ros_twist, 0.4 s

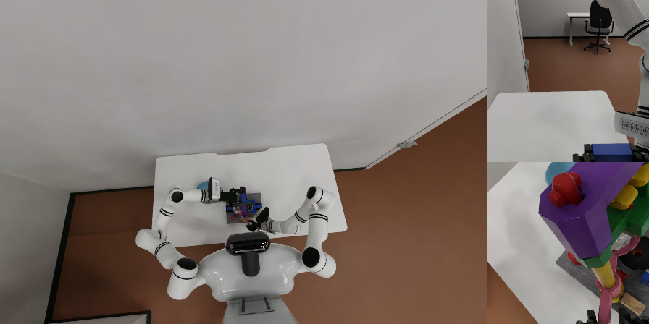R 186 -26 89, 16 56 -82, 66 -67 -32, 30. L 292 6 328, -3 -86 -51, -100 3 1, 44. Camera 74 11 1396, 36 -2 -93, -10 -100 -1

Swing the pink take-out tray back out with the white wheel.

right_twist: {linear: {x: 0.024, y: -0.026, z: 0.001}, angular: {x: -0.14, y: -0.42, z: 0.47}}
right_gripper: {position: 0.030}
left_twist: {linear: {x: 0.000, y: 0.000, z: 0.000}, angular: {x: 0.00, y: 0.00, z: 0.00}}
left_gripper: {position: 0.000}
